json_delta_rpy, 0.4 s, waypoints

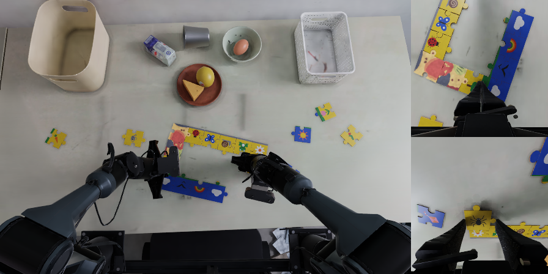R 241 -152 25, 17 -4 -98, 24 97 0, 61. L 228 119 15, 5 -35 -94, -100 -9 -1, 0. Camera 156 7 834, 21 -1 -98, -1 -100 0

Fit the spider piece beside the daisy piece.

{"right": {"position": {"x": -1.6, "y": 0.9, "z": -3.3}, "rotation": {"roll": -0.1, "pitch": 0.2, "yaw": -0.2}, "grip": 0.59}, "left": {"position": {"x": -3.2, "y": 2.1, "z": -3.9}, "rotation": {"roll": 0.9, "pitch": 1.0, "yaw": -0.4}}}
